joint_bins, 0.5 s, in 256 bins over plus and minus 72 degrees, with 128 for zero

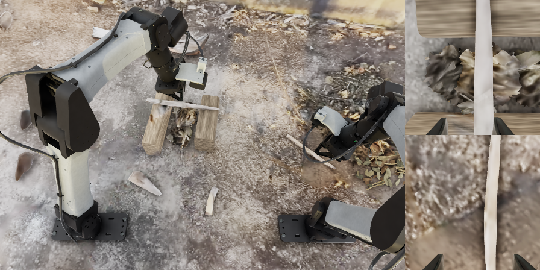R joints -22 73 49 -62 -17 -69, 210 -341 88, 17 25 -95, 75 -66 -4, 44. L joints -30 119 112 -76 13 67, 355 67 141, 0 -25 -97, -99 13 -4, 28. Camera -80 -6 711, 46 1 -89, 1 -100 -1

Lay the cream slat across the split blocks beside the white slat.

133 139 114 153 133 133 113 129 85 71 137 129 148 142
